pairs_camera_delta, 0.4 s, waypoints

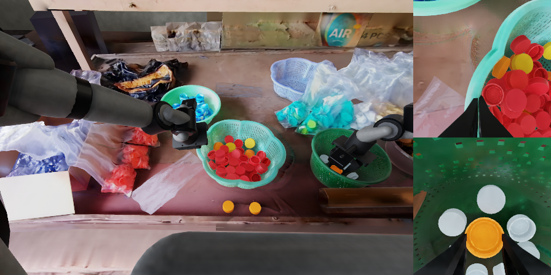R 407 98 637, -15 75 64, -57 -60 57, 35. L -20 15 650, 32 25 91, 95 -12 -30, 1. Base. Camera 564, 0 -69 -72

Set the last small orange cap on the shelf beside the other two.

R: position x=+0 y=+0 z=+2 rotation rx=+0.1 ry=+0.4 rz=+0.1 grip=+11 | L: position x=+0 y=+0 z=+0 grip=-1 | base forward=+0 left=+0 turn_left=+0.0
